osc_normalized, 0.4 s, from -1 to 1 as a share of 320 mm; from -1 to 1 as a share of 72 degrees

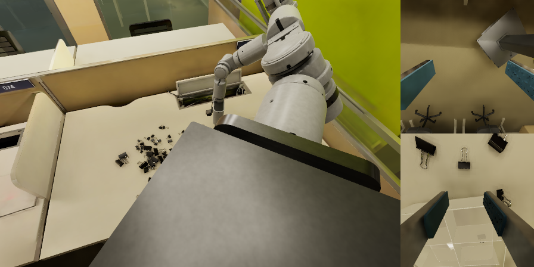R 253 -656 95, -1 3 -100, 39 -92 -3, 46. L 414 411 400, -4 -5 -100, -66 -74 6, 94. Base. Head -63 52. Camera 28 -58 861, 29 -53 -80, -89 -46 -2

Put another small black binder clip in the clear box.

[0.081, 0.038, 0.004, -0.023, -0.012, -0.030, 0.02, 0.000, 0.000, 0.000, 0.000, 0.000, 0.000, -1.00, 0.000, 0.000, 0.001, 0.000, 0.000]
